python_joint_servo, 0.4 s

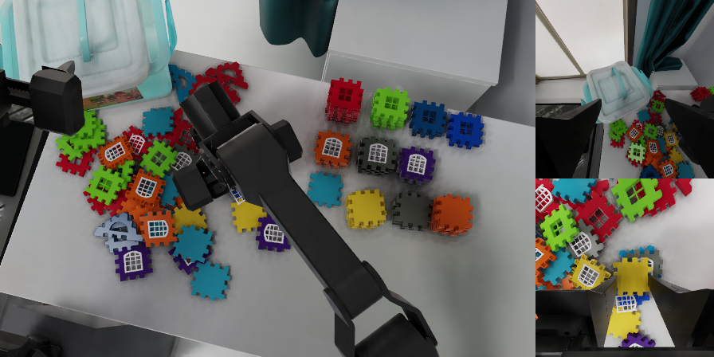R joints 49 142 126 -59 1 7, 360 97 26, 20 18 -96, 67 -75 -1, 39. L joints 1 70 75 -43 0 1, 357 318 282, 78 2 -62, 1 -100 -1, 86. Camera 163 -7 785, 25 6 -97, 25 -97 0
right.servo_j([0.851, 2.474, 2.199, -1.022, 0.026, 0.124])
right.gripper.move(0.039)
left.servo_j([0.016, 1.222, 1.302, -0.752, -0.003, 0.012])
left.gripper.move(0.086)

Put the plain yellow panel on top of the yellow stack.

right.servo_j([0.851, 2.454, 2.248, -1.091, 0.027, 0.127])
right.gripper.move(0.000)
